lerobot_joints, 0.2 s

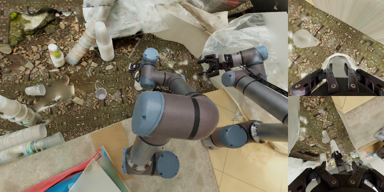R joints -98 -86 -134 -40 142 -55, 408 -168 366, 22 77 -59, -83 47 29, 87. L joints 66 -68 120 -142 -90 -53, 508 105 153, 1 0 -100, -49 87 -1, 43. Camera 173 378 1125, 21 -24 -95, -33 -93 16
{"right_j1.pos": -97.8, "right_j2.pos": -85.9, "right_j3.pos": -133.6, "right_j4.pos": -40.2, "right_j5.pos": 142.4, "right_j6.pos": -54.7, "right_grip.pos": 100, "left_j1.pos": 65.7, "left_j2.pos": -68.1, "left_j3.pos": 120.5, "left_j4.pos": -142.1, "left_j5.pos": -90.5, "left_j6.pos": -53.2, "left_grip.pos": 49}

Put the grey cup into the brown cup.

{"right_j1.pos": -97.8, "right_j2.pos": -85.9, "right_j3.pos": -133.6, "right_j4.pos": -40.2, "right_j5.pos": 142.4, "right_j6.pos": -54.7, "right_grip.pos": 99, "left_j1.pos": 65.8, "left_j2.pos": -67.8, "left_j3.pos": 120.8, "left_j4.pos": -142.7, "left_j5.pos": -90.5, "left_j6.pos": -53.1, "left_grip.pos": 29}
